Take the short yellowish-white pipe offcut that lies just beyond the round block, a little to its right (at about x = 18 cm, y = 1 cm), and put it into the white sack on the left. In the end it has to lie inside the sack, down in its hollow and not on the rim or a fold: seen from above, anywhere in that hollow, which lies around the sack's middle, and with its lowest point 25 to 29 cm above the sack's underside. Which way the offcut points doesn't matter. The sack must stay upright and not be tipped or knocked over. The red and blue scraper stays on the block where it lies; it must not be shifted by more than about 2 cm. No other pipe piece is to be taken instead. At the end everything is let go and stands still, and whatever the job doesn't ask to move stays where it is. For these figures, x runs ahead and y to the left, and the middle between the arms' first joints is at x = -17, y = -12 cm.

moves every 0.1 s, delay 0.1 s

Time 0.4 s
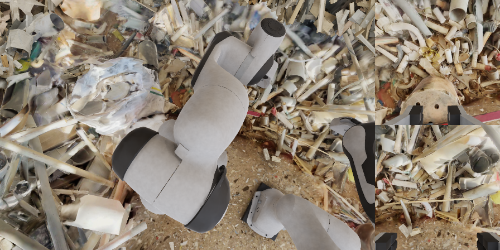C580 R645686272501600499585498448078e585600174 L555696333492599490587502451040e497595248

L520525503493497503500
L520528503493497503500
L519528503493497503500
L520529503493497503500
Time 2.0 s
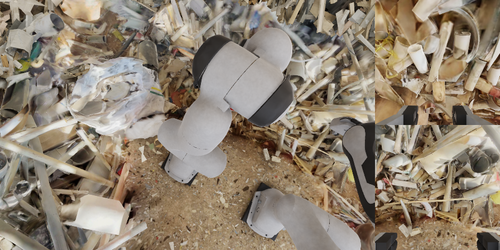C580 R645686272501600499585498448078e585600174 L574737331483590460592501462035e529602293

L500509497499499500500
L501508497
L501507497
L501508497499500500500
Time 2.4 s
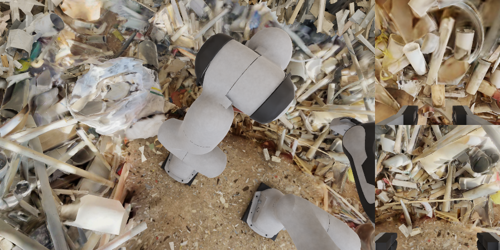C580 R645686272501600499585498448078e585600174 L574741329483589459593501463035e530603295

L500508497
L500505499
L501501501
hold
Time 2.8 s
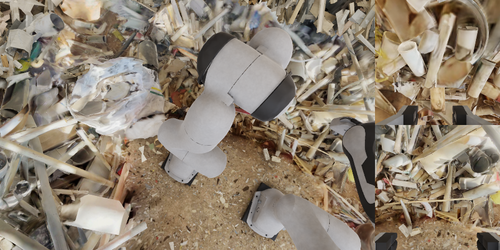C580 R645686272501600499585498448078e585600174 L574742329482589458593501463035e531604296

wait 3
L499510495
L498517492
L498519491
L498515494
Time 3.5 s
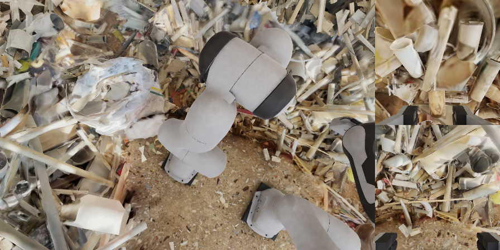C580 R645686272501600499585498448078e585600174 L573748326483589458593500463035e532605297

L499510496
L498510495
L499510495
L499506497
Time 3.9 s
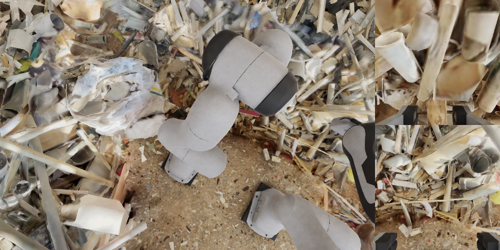C580 R645686272501600499585498448078e585600174 L572751325483589458593500463035e534607299

L500506497
L499506497
L499508496
L499507497
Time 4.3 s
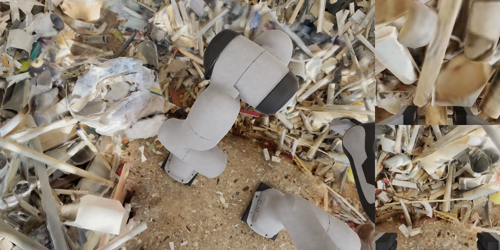C580 R645686272501600499585498448078e585600174 L572753324483589458593500463035e535608300

L500504498500500500494
L500501499500500500494
L500500500500500500489
L500500500500500500489
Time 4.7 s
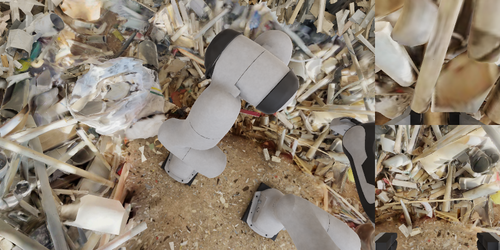C580 R645686272501600499585498448078e585600174 L572754323483589458593500463027e535608301

L500500500500500500489
L500500500500500500489
L500500500500500500494
L500500500500500500494
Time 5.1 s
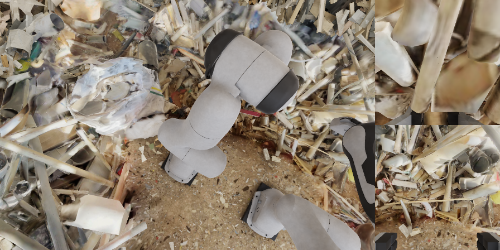C580 R645686272501600499585498448078e585600174 L572754323483589458593500463022e535608301

L500500500500500500494
L500500500500500500504
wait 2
L499498497
L498495495
L497493491500501500500
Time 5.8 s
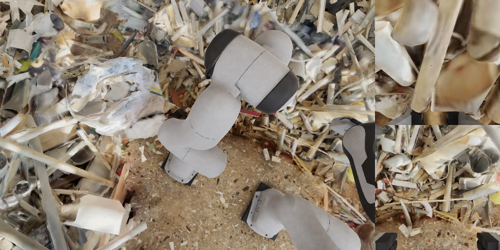C580 R645686272501600499585498448078e585600174 L571754322483589458593500463022e535608300

L497493490500502500500
L497495491500503500500
L497496493500504500500
L497496494501504500500
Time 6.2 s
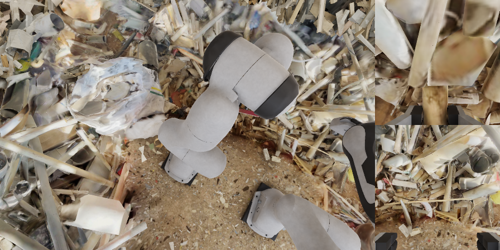C580 R645686272501600499585498448078e585600174 L570752319481589458591500459022e534606297

L497496494501504500500
L498494495500504500500
L498493497500504500500
L498489498500504501500
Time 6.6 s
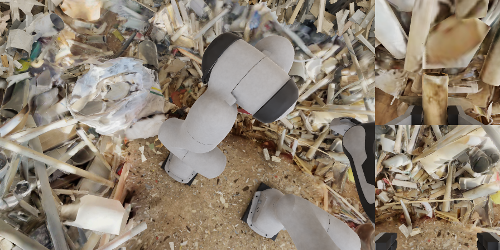C580 R645686272501600499585498448078e585600174 L570750317479589459589500454022e533604294

L498486498501503501500
L499482499
L500481500501501500500
L500477502
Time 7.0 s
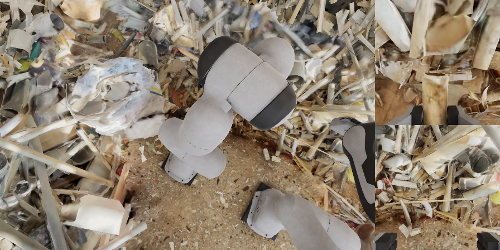C580 R645686272501600499585498448078e585600174 L570743317478589461587500451022e529601290

L500475504501500499500
L501468508503499499500
L502463510504499498500
L503456513505499498500
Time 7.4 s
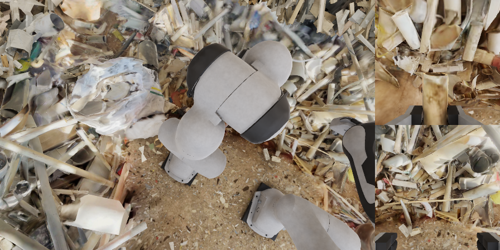C580 R645686272501600499585498448078e585600174 L571731320480591464588500452022e522597281

L503453516506498498500
L499450517507497497500
L494450515507496497500
L486451512507495497500
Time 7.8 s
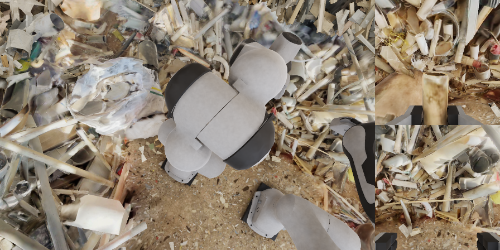C580 R645686272501600499585498448078e585600174 L571708327487595473590499456022e510593266

L481453512507494498500
L473459512507492498500
L467463513507492498500
L460469514506492498500
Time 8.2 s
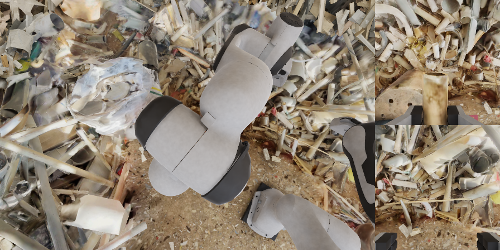C580 R645686272501600499585498448078e585600174 L562692332493598480594499465022e501593254

L458471515506491499500
L462477513504492500500
L467481511504494500500
L472485509503495500500
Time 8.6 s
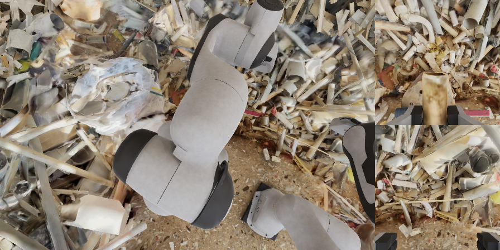C580 R645686272501600499585498448078e585600174 L547682337497599486597499476022e494596243

L469485510503494500500
L467485510503494500500
L468485510503494500500
L468486508503494500500
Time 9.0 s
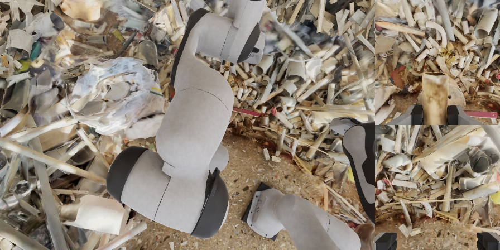C580 R645686272501600499585498448078e585600174 L535676342500599490599499484022e492598238

L467486507503494500500
L467487506503494500500
L467487505502494500500
L466488504502493500500
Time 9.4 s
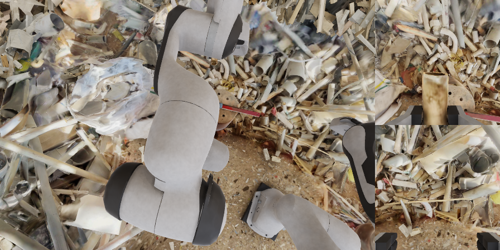C580 R645686272501600499585498448078e585600174 L522670344502600493600498493022e491600233

L466488504503493500500
L465489501503494500500
L465490500502494500500
L465491500502494500500
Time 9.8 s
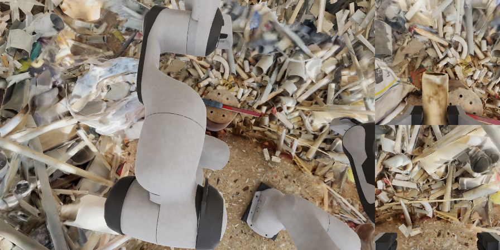C580 R645686272501600499585498448078e585600174 L509666345504600497600496503022e492601228

L465491499502494501500
L465492497502493501500
L465492496502493500500
L464493494502494500500
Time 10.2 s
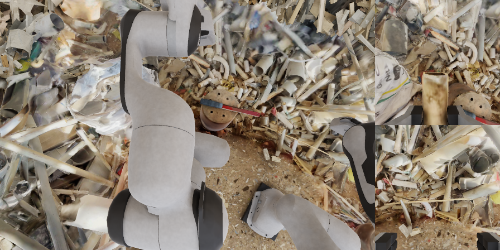C580 R645686272501600499585498448078e585600174 L495663345504600501599495512022e492603225

L464495492502494500500
L466495492502494500500
L466496491501494500500
L466497489501494501500
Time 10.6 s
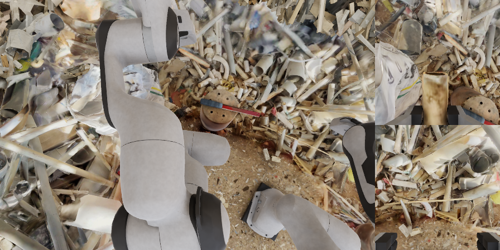C580 R645686272501600499585498448078e585600174 L481661342506600504598494521022e494605221

L466497488501494501500
L466497486502495500500
L466499485501495500500
L467499485501495501500
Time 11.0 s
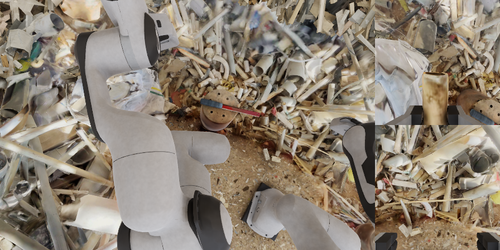C580 R645686272501600499585498448078e585600174 L467660337506600506596493528022e495607218

L468500484501495501500
L469500483501495501500
L468501482501495500500
L469500481500496500500
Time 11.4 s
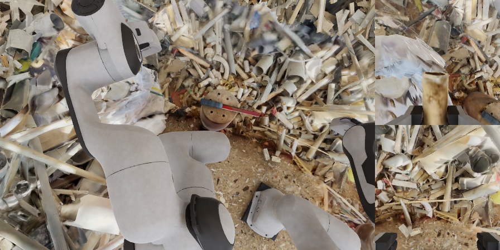C580 R645686272501600499585498448078e585600174 L454660331505600508593492535022e497608216

L469501480500496501500
L470502480500495501500
L472502481501496501500
L475502483501497501500
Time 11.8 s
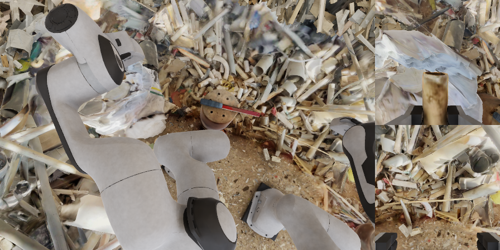C580 R645686272501600499585498448078e585600174 L441661322505599509591492541022e499609214

L479501486501497501500
L483501489
L488501492500498501500
L490501493
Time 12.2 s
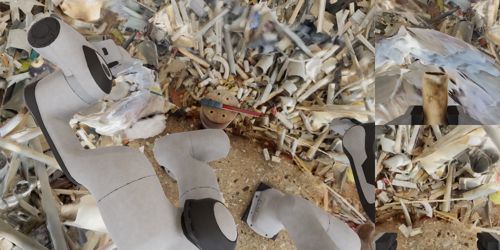C580 R645686272501600499585498448078e585600174 L436662318505599510590491543022e499610213

L491501494
L491500494500499501500
L491500495
L492501495500498501500
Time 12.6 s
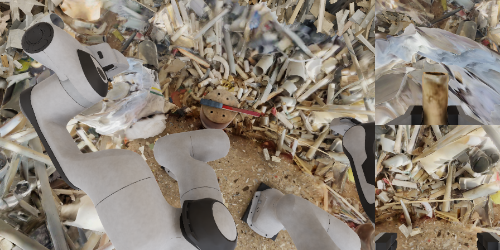C580 R645686272501600499585498448078e585600174 L433662316505599510590491544022e500610213

L492501495
L492501495
L494500497
L496500498
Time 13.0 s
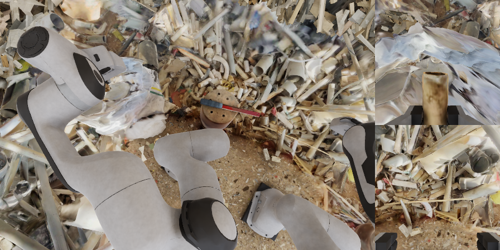C580 R645686272501600499585498448078e585600174 L431663315505599510589491545022e500610213

L498499499
L498499499
L498499499
hold
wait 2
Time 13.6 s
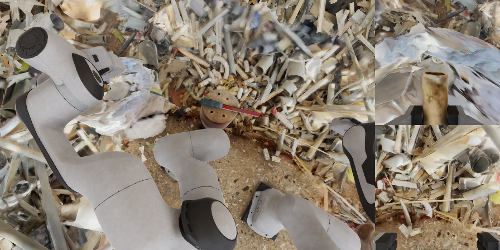C580 R645686272501600499585498448078e585600174 L430662314504599510589492545022e500610213

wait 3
L499514501
L498528502
L497540503
L497538502
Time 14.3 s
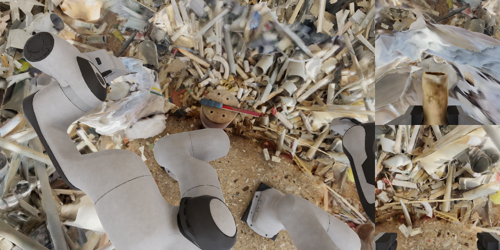C580 R645686272501600499585498448078e585600174 L430672315504599510589492545022e499609214

L497526501
L498525501
L499525502
L500524502
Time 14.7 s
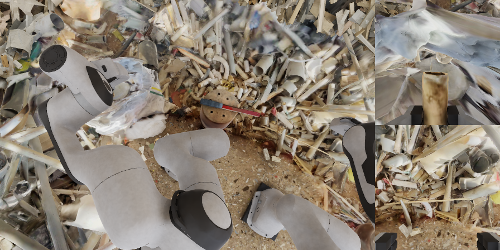C580 R645686272501600499585498448078e585600174 L429683315504599510589492545022e498607216

L500518502
L499514501
L499514501
L500513502
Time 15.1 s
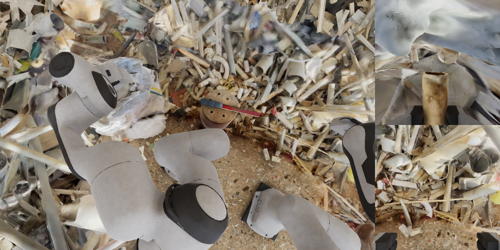C580 R645686272501600499585498448078e585600174 L429689316504599510589492545022e497606218

L500507501
L500506501
L500506501
L501508501
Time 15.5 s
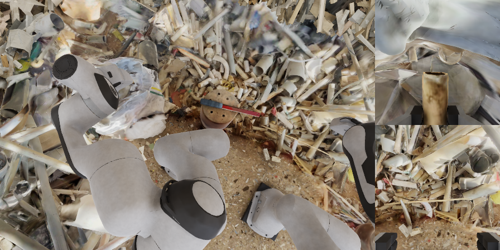C580 R645686272501600499585498448078e585600174 L429692316504599510589492545022e496605220

L501509501
L500508501
L500505501
hold
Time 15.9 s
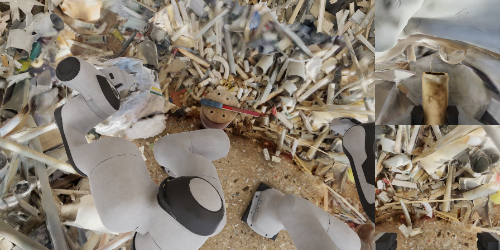C580 R645686272501600499585498448078e585600174 L429694316504599510589492545022e495605221

hold
hold
L500500500500500499523
L500500500500500499523
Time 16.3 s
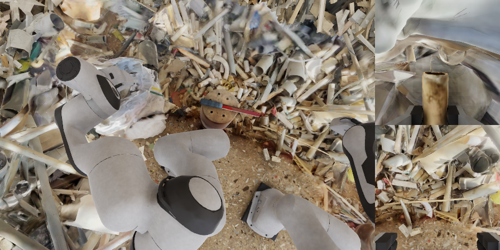C580 R645686272501600499585498448078e585600174 L429695316504599510589492545037e495605221

L500500500500500499517
hold
hold
hold
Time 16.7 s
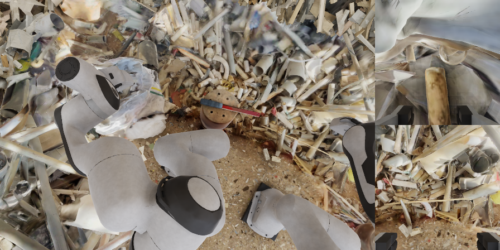C580 R645686272501600499585498448078e585600174 L429695316505599510589491545044e495605221

hold
hold
L500488499500500500534
L500476498500500500534
L501459497500500500522
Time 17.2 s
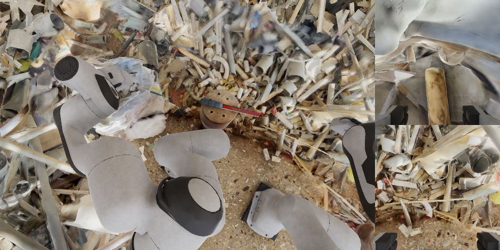C580 R645686272501600499585498448078e585600174 L428690316505599510589491545077e496606219

L502453495
L502449495
L502449495
L502458496
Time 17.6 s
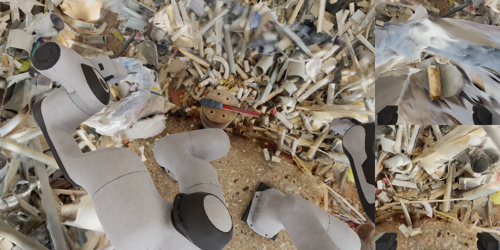C580 R645686272501600499585498448078e585600174 L429670315505599511589491545077e499609214

L502466496
L501484498
L501495499
L501503500
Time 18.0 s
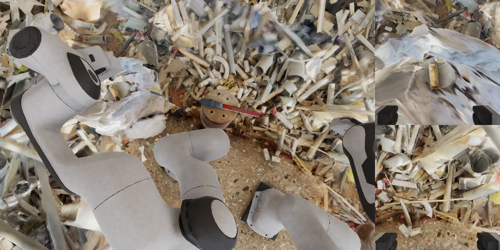C580 R645686272501600499585498448078e585600174 L429661314505599510589491545077e500610213

hold
hold
hold
hold
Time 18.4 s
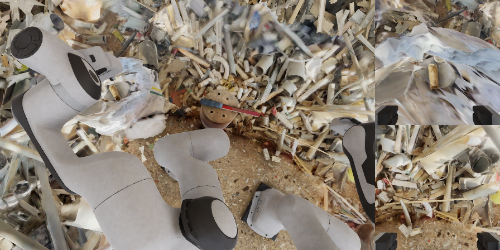C580 R645686272501600499585498448078e585600174 L429662314505599510589491545077e500610213

hold
hold
hold
hold
